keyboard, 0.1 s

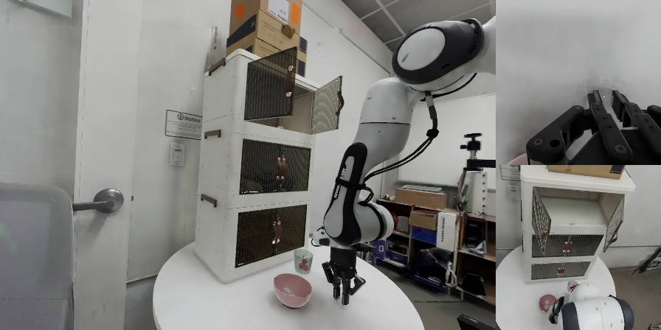R 323 413 616, 3 100 -2, 56 -3 -83, 21. Camera 442, 0 2 100, 100 -7 0

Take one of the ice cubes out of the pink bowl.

> x17
